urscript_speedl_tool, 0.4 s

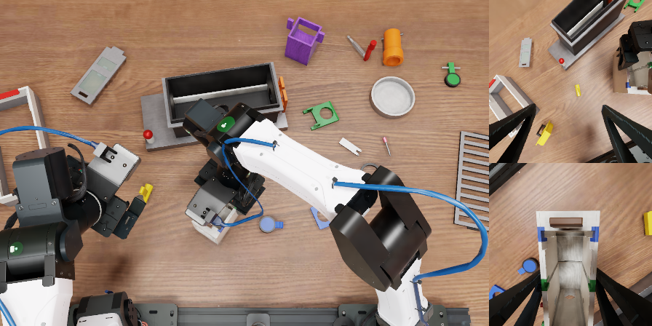R -26 826 197, -13 97 -22, -83 1 56, 64. L -209 710 192, 15 83 54, 84 18 -51, 92. Camera 895, 1 95 31, 100 -1 0

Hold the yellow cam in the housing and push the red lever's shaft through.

speedl(in_tool([0.000, 0.004, -0.005, -0.01, 0.00, 0.00]), a=5) # right
rq_move(0) # right
speedl(in_tool([0.000, 0.000, 0.000, 0.00, 0.00, 0.00]), a=5) # left
rq_move(14) # left
